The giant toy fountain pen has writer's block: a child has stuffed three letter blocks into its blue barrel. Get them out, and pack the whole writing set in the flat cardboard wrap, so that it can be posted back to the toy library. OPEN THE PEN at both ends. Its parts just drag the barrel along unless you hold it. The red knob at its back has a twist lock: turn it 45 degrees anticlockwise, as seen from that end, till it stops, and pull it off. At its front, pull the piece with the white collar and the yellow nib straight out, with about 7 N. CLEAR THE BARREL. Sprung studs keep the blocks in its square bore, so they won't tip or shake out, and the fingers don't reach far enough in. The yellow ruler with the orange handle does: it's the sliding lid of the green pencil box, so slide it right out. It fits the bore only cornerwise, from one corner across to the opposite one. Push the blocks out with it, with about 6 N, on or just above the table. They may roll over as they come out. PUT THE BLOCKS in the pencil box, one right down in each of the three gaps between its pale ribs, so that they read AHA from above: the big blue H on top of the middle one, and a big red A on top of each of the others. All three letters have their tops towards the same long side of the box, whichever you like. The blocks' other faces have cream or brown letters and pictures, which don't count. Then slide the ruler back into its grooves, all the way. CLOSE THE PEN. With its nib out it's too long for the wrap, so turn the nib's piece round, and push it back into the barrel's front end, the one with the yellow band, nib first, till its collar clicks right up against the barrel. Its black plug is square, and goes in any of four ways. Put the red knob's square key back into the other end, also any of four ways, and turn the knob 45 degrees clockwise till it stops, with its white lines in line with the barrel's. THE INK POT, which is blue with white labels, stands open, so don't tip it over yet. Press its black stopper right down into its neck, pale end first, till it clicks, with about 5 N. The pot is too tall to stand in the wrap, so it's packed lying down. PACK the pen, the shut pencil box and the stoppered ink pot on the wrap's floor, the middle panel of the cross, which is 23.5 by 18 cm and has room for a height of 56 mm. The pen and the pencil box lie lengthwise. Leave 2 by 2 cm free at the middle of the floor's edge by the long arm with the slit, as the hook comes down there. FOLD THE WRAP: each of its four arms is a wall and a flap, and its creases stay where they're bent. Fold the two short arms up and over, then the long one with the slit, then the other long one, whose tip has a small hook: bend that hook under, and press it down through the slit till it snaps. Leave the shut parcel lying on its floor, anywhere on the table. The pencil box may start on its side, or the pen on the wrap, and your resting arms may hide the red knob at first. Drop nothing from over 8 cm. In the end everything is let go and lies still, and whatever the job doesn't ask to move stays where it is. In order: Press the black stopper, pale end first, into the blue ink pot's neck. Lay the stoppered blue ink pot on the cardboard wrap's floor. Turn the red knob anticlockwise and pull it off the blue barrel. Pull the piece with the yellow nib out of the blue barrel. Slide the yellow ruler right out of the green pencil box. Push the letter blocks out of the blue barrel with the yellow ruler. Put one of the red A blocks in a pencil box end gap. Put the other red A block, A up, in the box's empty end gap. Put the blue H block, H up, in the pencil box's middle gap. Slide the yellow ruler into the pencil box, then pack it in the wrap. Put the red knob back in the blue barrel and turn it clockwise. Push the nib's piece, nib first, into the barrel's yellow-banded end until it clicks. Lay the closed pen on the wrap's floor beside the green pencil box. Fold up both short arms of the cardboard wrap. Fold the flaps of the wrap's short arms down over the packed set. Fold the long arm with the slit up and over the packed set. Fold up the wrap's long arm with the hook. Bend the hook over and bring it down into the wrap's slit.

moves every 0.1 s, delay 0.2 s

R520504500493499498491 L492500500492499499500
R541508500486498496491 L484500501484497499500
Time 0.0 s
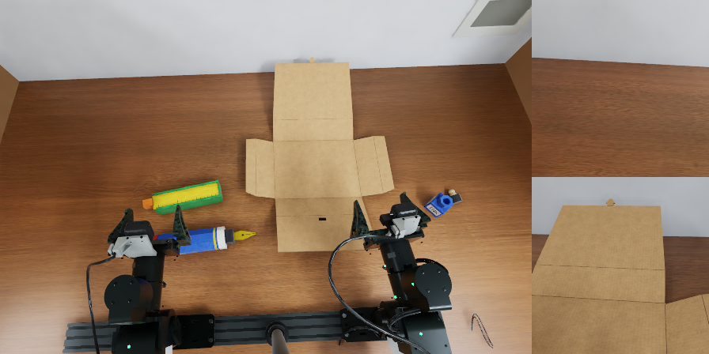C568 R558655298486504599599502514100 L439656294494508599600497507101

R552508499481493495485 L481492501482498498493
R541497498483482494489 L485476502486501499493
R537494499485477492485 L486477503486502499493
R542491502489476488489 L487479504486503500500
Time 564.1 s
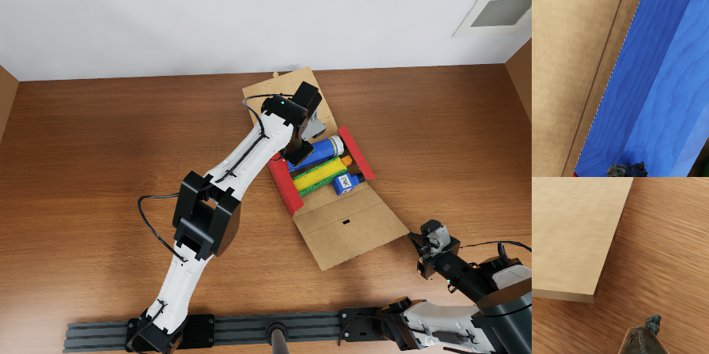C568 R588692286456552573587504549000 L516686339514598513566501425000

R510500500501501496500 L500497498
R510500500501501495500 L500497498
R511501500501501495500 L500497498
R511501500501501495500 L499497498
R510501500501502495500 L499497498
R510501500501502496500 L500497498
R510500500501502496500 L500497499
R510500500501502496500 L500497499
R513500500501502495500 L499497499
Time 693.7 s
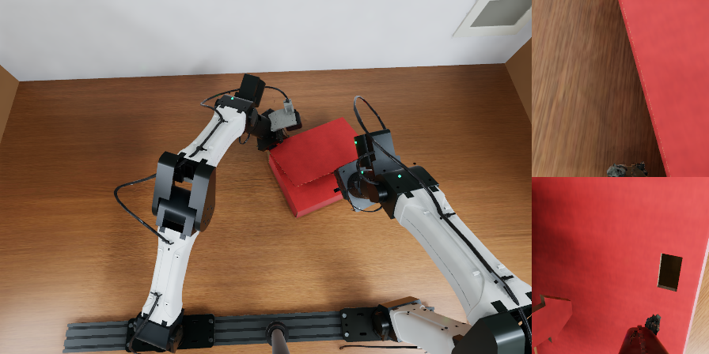C568 R543674312481590539539544419000 L514693354566575507515496401000

R491494491519492513500
R490495492519492513500
R490495492519492513500
R491496493518492513500
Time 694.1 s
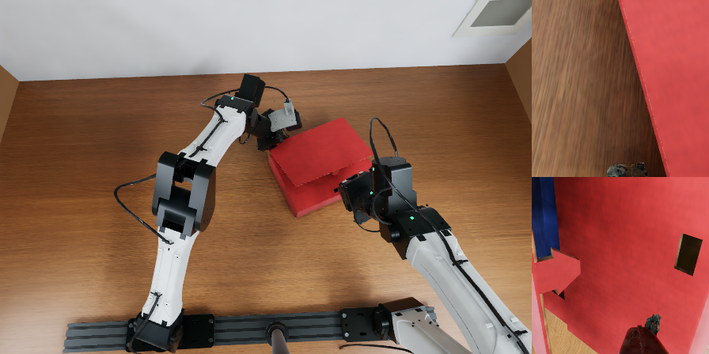C568 R542673310467574558536567435000 L514693354566575507515496401000

R490497494518492513500
R490498494518492514500
R490503493515491513500
R490508493513491513500
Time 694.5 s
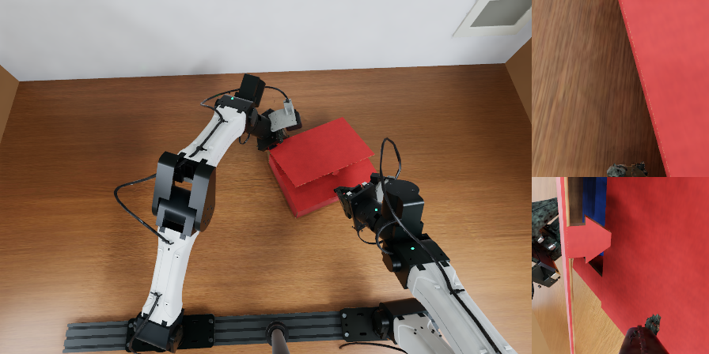C568 R540672310455553572530585456000 L514693354566575507515496401000

R487510495508491511500
R485513495502492509500
R486503506501495506500
R489494516502497505500
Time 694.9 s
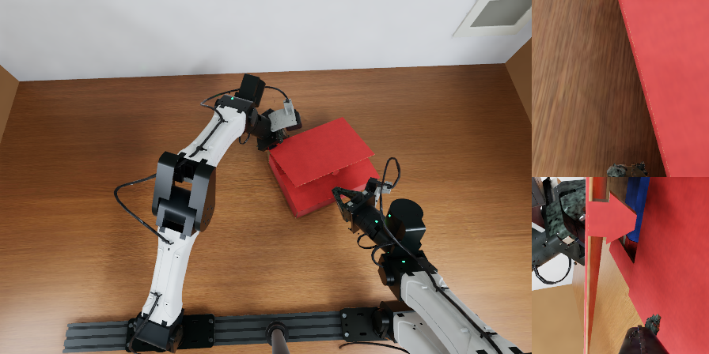C568 R538673310446536576524593473000 L514693354566575507515496401000

R492496509500498503500
R495497503500499502500
R495493502
R496493502
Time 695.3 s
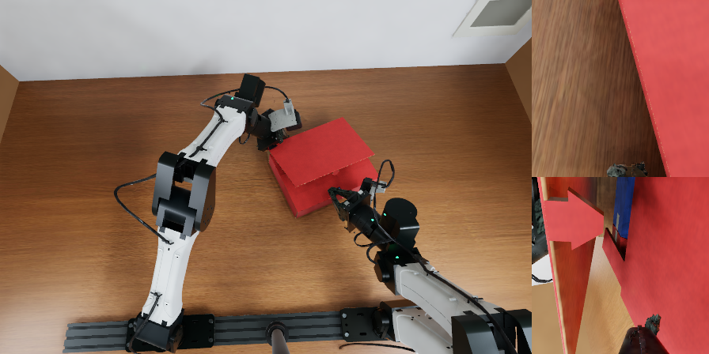C568 R537676311444536575523593472000 L514693354566575507515496401000

R496493503
R496493503
R496493503
R497493503
R497493503
R497493503
R497493503
R497493503
R497493503
R498494503
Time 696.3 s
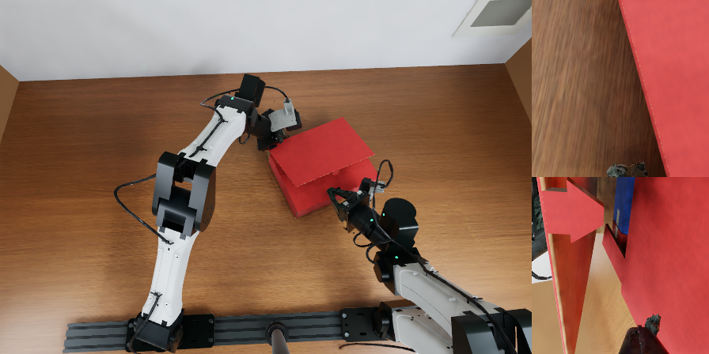C568 R536676311444536574522593471000 L514693354566575507515496401000

R499494503
R498489506503499502500
R497484509505499502500
R497485509505499502500
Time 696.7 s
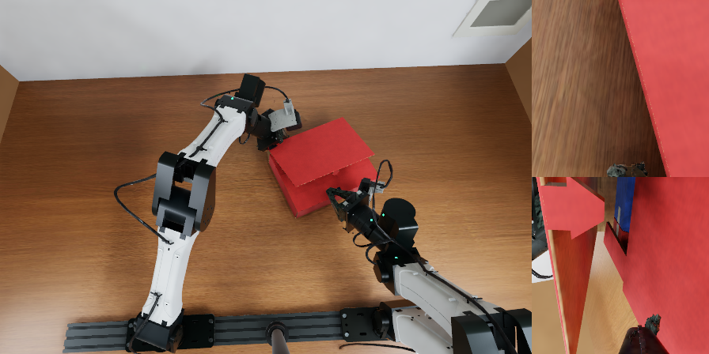C568 R536676311443536574522593471000 L514693354566575507515496401000

R497486508504499501500
R498491506
R498492505
R498494503
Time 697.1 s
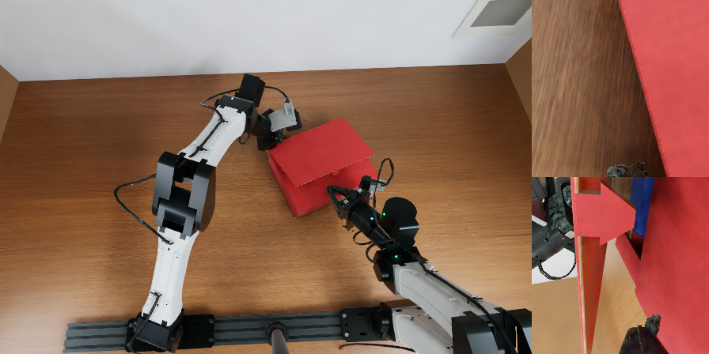C568 R536674312443534575521594473000 L514693354566575507515496401000

R499497502501499500500
R500500500500499500500
R500502499
hold
R500502499
R500503499
R500503499
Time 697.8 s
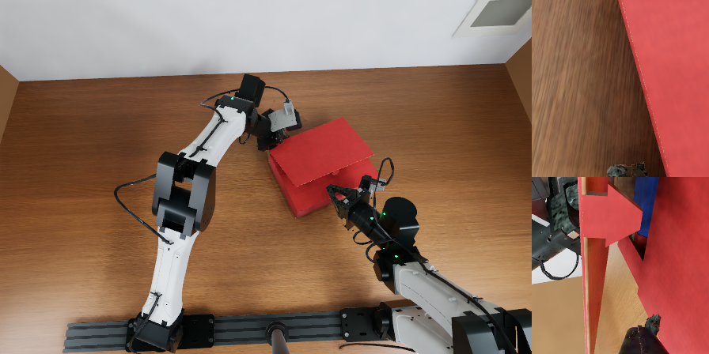C568 R536673312443533575521594474000 L514693354566575507515496401000

R500503499
R500503498
R500503499
R500503498
R499503498
R499502498
R500503498
R500503499
R500503498
R496503505497506499500
R493503510496511499500
R496503513496513499500
R502500519498513499500
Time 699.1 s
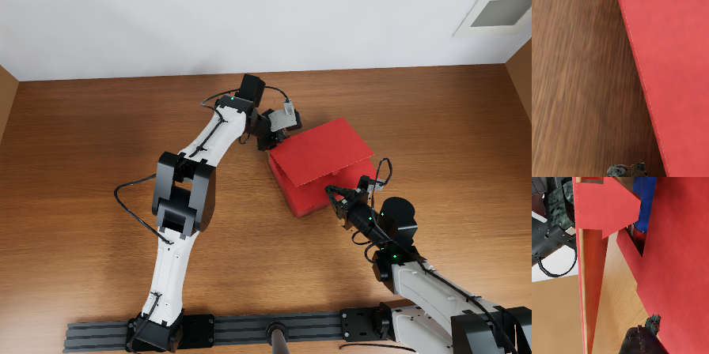C568 R533675311443535575521594472000 L514693354566575507515496401000

R504497521500511499500
R502495520500508499500
R501494516501506500500
R500494515501504500500
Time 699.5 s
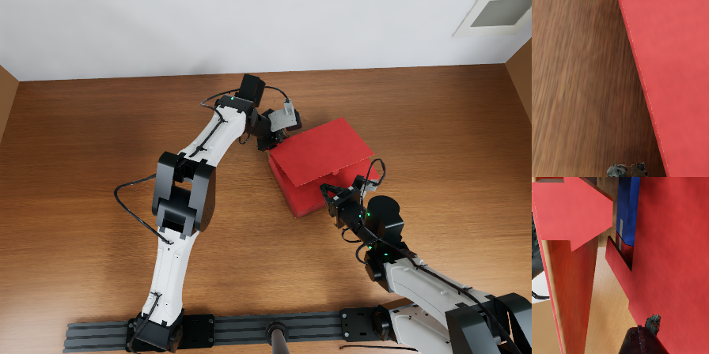C568 R532676315451538578520592467000 L514693354566575507515496401000

R499496513501503500500
R497494515502502500500
R497494514502502500500
R498494511
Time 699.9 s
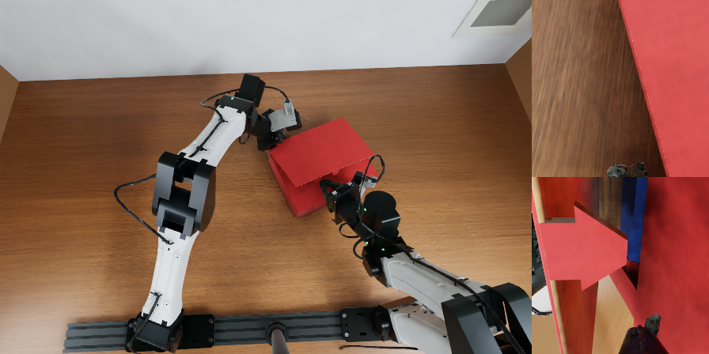C568 R532676317452539579519592466000 L514693354566575507515496401000

R499494509
R500494508
R500494508
R500494507
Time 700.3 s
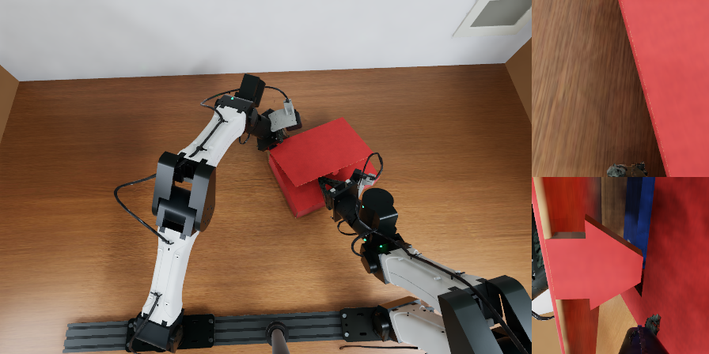C568 R532676318453539579519592466000 L514693354566575507515496401000

R500493507
R500494507
R500493508
R500494507
R500494507
R500494507
R500494507
R500494507
R498490510
R497487513
R497484512
R498482509
R498478508
R498474509504501501500
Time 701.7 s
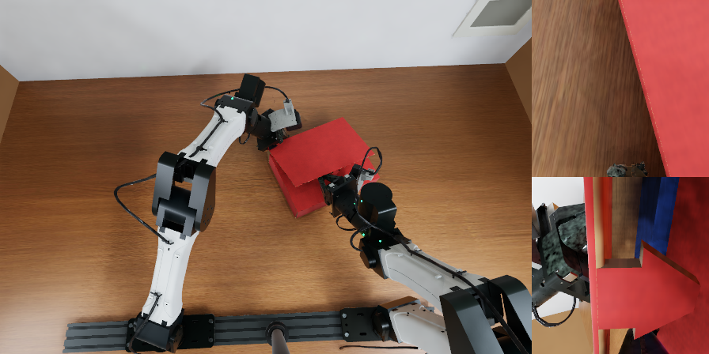C568 R531675321453541579520591464000 L514693354566575507515496401000

R497473510505501501500
R497474510505501501500
R498478509504501501500
R499482507504501501500
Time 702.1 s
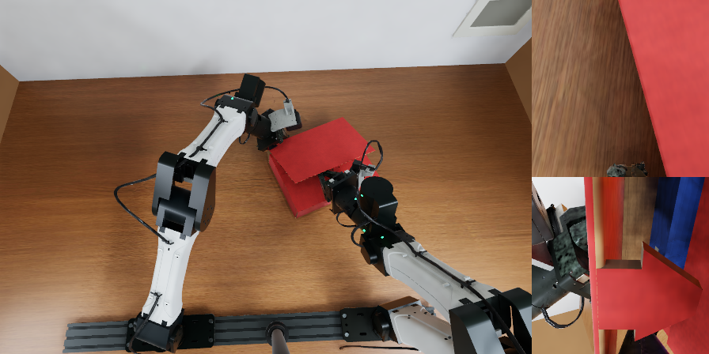C568 R530671322454541579520591464000 L514693354566575507515496401000

R499485505504501501500
R499486505504501501500
R499486505504501501500
R499487504503501501500
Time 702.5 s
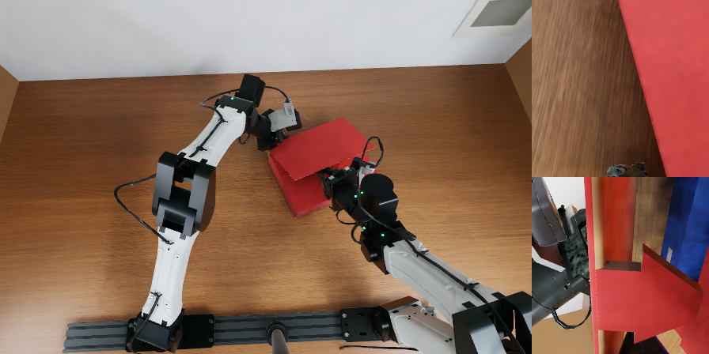C568 R530669323454540579519591464000 L514693354566575507515496401000

R499487504503501501500
R499486505504501501500
R499486505504500501500
R499487505504500500500
R499487504504500500500
R499487504504500500500
R499487504504500500500
R499483506505500500500
R499480506506500500500
R499482506505500500500
R500488504504500500500
R500494502502500500500
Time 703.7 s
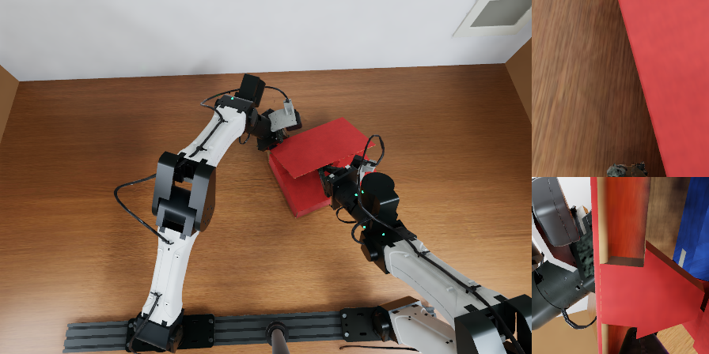C568 R530667323454538580518592467000 L514693354566575507515496401000

R500497501501500500500
R500498501
R500498501
R500498501
R501498501
R500498501
R500498501
R500498501
R500498501
R501498501
R500498501
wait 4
R506505491
R511511481500501499500
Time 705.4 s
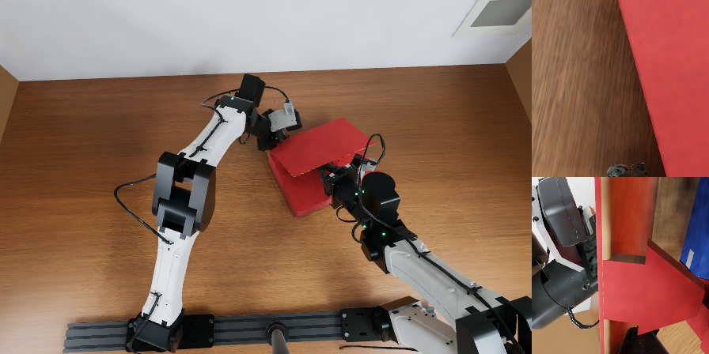C568 R530666324454538580518593467000 L514693354566575507515496401000

R514517472
R515522470497500498500
R516525470493502496500
R517528469489503494500
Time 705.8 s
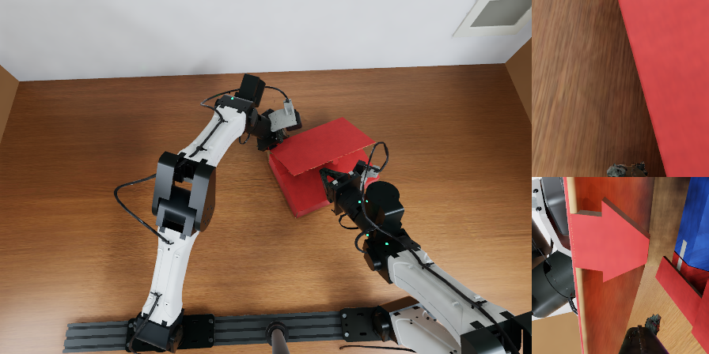C568 R532667318454536581518593469000 L514693354566575507515496401000

R514522470486503492500
R512515474485503491500
R512513477485505490500
R511509481486505490500
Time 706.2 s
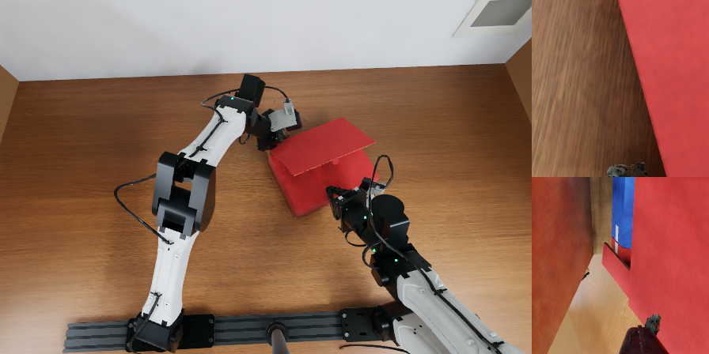C568 R537675307459553574523585452000 L514693354566575507515496401000

R510517489485506490500
R508524495485506491500
R505521499488505493500
R505523499488505493500
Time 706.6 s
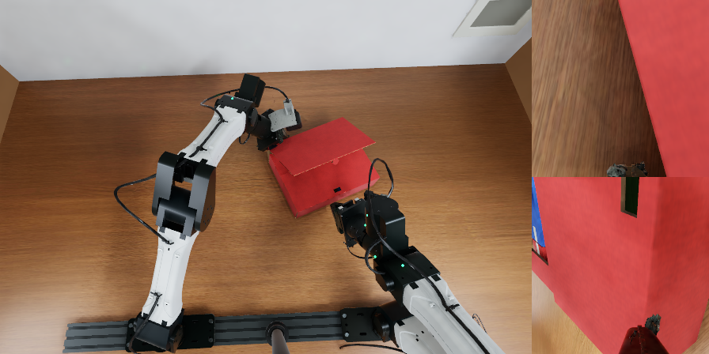C568 R539680302467568565530573438000 L514693354566575507515496401000

R504520500489505494500
R503518501490505494500
R502514503492505496500
R501510506495504497500
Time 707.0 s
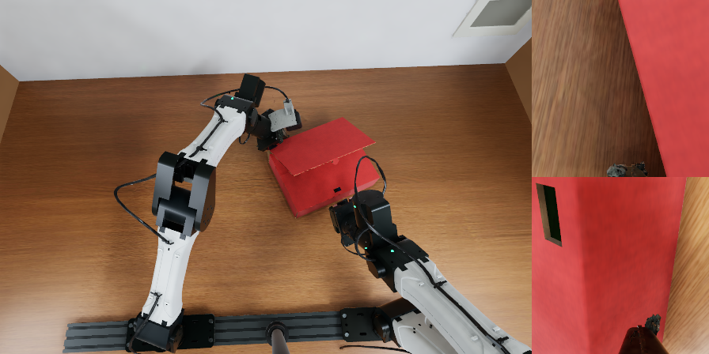C568 R539688302474578557532562429000 L514693354566575507515496401000

R500507507497504498500
R499505507498503499500
R498504508
R499504508
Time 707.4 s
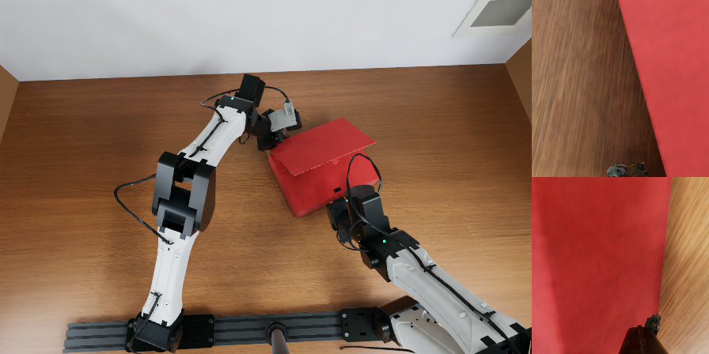C568 R539690304477581554532559426000 L514693354566575507515496401000

R500503503
R502502499
R502501498
R502501499
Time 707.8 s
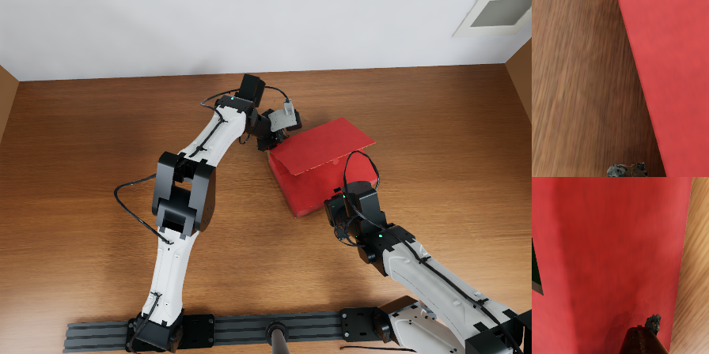C568 R538690306477581554532559426000 L514693354566575507515496401000

R502501499
R502501498
R502501498
R502501499
R502501499
R502501498
R502501499
R502501498
R502501498
R502501499
R502501499
R501501501 L503495498501501500500
R499501504 L507489496502502499500
R498499506500501500500 L510490490500503499500
R499498507501501500500 L512490484499504499500
R498495508503501501500 L514489481498504498500
R497493510504501501500 L516490477497505498500
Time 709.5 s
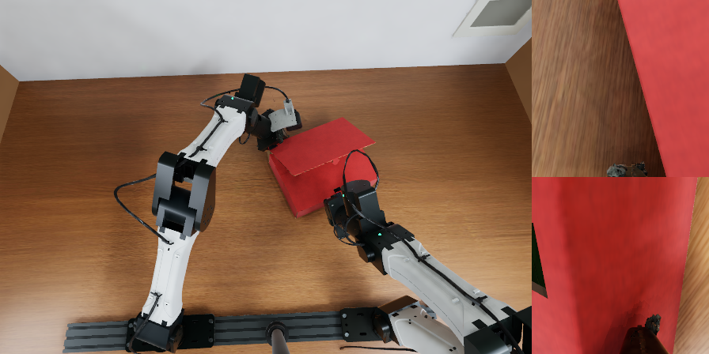C568 R538690306477581554532559426000 L514693353565575507515496401000

R496492511504501502500 L516491478497504498500
R496490512505501502500 L516491478497504497500
R496490512505501502500 L515491479497504497500
R496490512505501502500 L514492482498503497500
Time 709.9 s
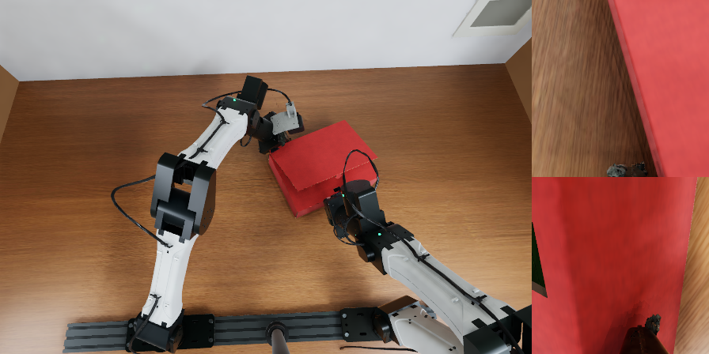C568 R538690306477580555532559426000 L515692349565576504513494401000

R496490512505501502500 L514492483498503497500
R496489512505501502500 L515491481498504497500
R495488513505501502500 L517492480497505496500
R495487514506501503500 L519492479497505496500
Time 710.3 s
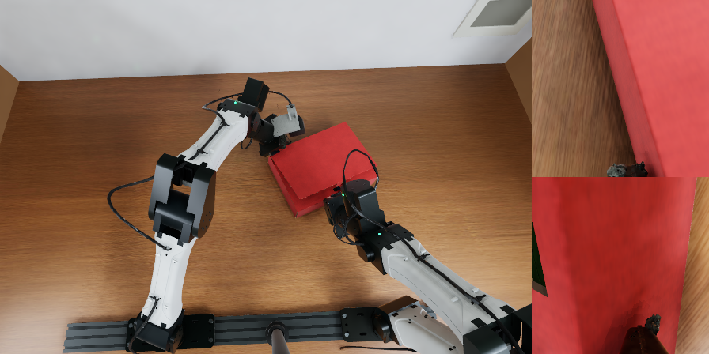C568 R538690307477580555532560426000 L515692348564576505514495401000

R495487514506501503500 L519492479496505495500
R495487514506501503500 L519492479496506495500
R496489512505501502500 L518492483498505495500
R497491510504501502500 L517491487499505495500
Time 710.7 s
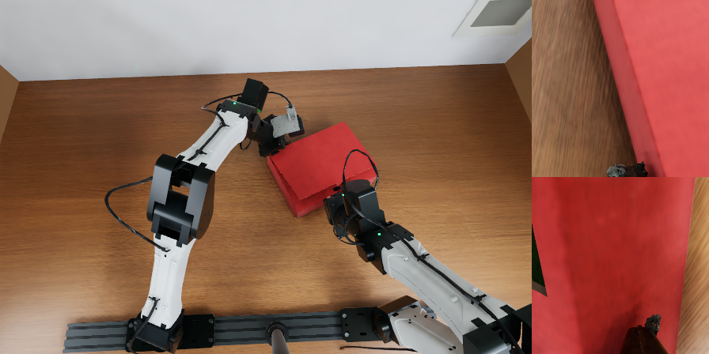C568 R538690307477580555532560426000 L514692348564577506516495401000

R497492509503501502500 L516491489500505496500
R498494508 L515490491501504496500
R498495506502501501500 L513490494502504496500
R499497505 L512490495502503497500
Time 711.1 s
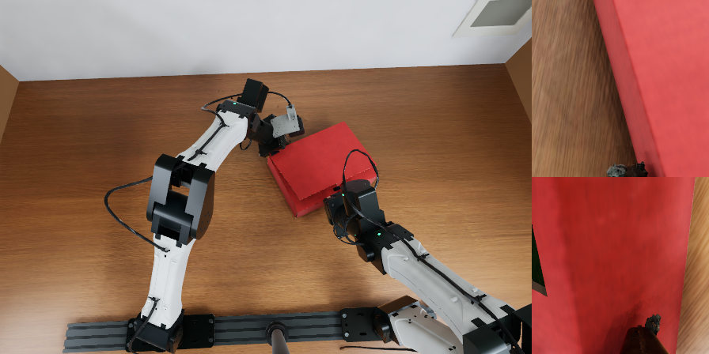C568 R538690307477580555532560426000 L515692348564577506516495401000

R499497505501501501500 L511490496502503497500
R499497505 L511490496502503497500
R499497505 L511490496502503497500
R499497505 L511490496502503497500
R499497505 L511490496502503497500
R499497505 L510491496502503497500
R499497504 L509492495501503497500
R499496504 L507495495
R499496504 L506497494
R499496504 L506498494
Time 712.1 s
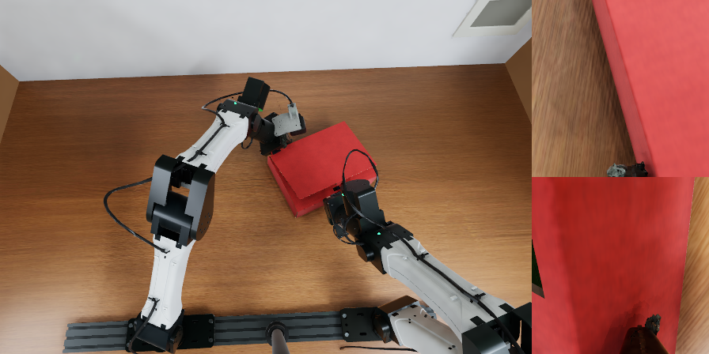C568 R538690307477580555532560426000 L516690349565576508515497401000

R499496504 L506498494
R499496504 L506498494
R499496504 L506498494
R499496504 L506498494
R499496504 L505498494
R499496503 L505498494
R499496503 L505498494
R499496504 L505498494
R499496504 L499506499498501500500
R499496503 L493514504496501501500
R498496503 L490509509497500503500
R499496504 L488505513499499504500
R499496504 L493491513501499505500
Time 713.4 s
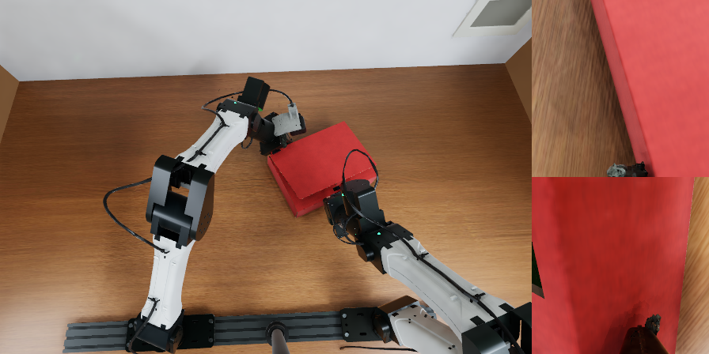C568 R538690307477580555531560426000 L515688349565576507514497401000

R499496503 L497476511503498507500
R499496503 L498471510503497508500
R499497502 L495473511503496510500
L486485505505493509500
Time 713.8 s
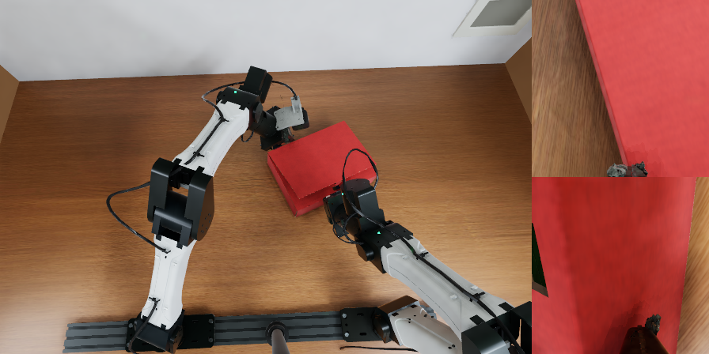C568 R537689308476579556531561427000 L519680345563578501509494401000

R502503497 L478501499505491509500
R502503497 L473515492501490511500
R501503496 L476511488501490510500
R501503496 L478506486503490509500
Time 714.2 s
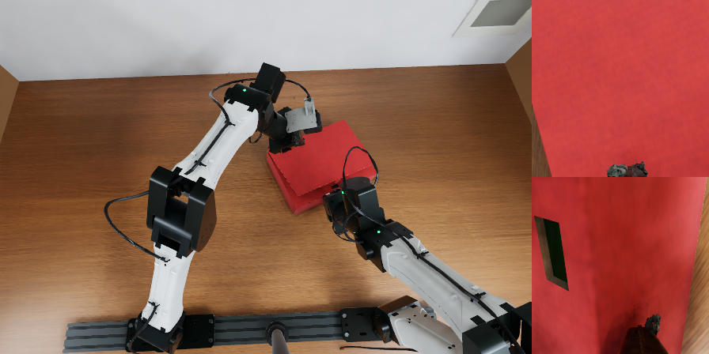C568 R537689309476579557531562427000 L521674337562578499506494400000

R502503497 L477503491504490509500
R502503497 L479501490504489508500
R501503496 L479503489504489508500
R501503496 L478507493502489509500
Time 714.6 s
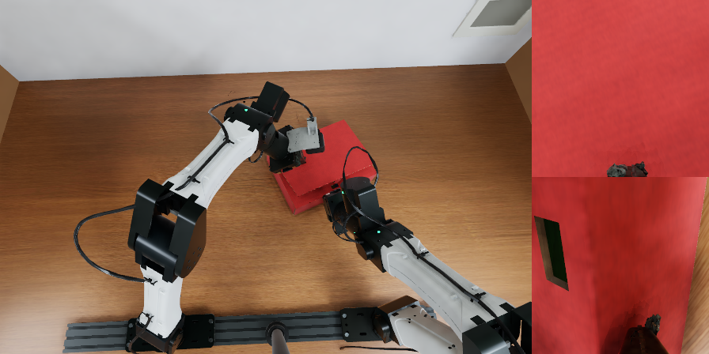C568 R537689309476579557531562427000 L522673325562578499505495400000

R502503496 L480508497503489509500
R502503497 L482510501504488508500
R502503496 L480511507503488508500
R501503496 L482513511503488508500
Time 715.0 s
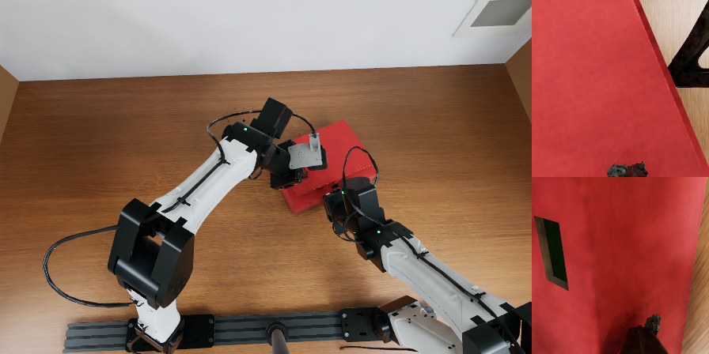C568 R537689309476579557531562427000 L522672314562579499505494400000

R501503496 L484516513504489508500
R501503497 L483516515504489509500
R502503497 L484516515503489509500
R502503497 L484514518504489508500
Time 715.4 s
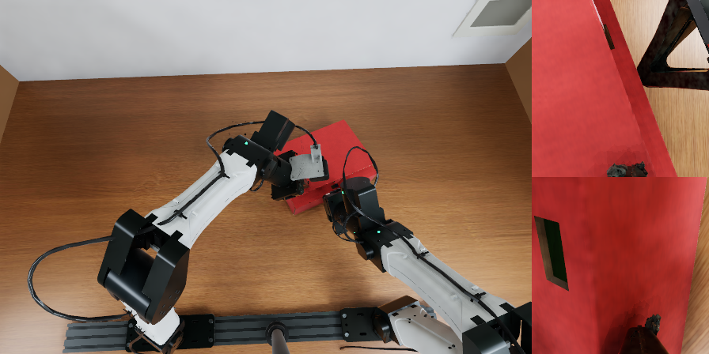C568 R537689309476579557531562427000 L523674309561579498505493400000

R502503497 L483515518504489508500
R501503496 L484508523505489506500
R501503496 L485501528505489505500
R502503496 L484502529505489505500
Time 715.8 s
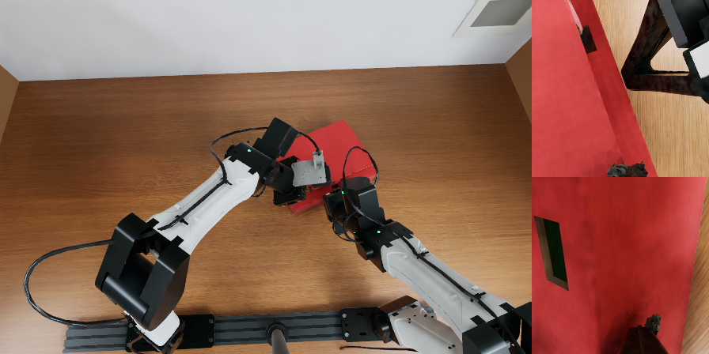C568 R537689309476579557531562427000 L524674307562579499505494400000

R502503497 L484502529505489505500
R502503497 L484502529505489506500
R501503496 L484502529505489506500
R501503496 L484502529506489505500
R501503496 L484502529506489505500
R502503497 L484502529506489506500
R502503497 L483504527505490506500
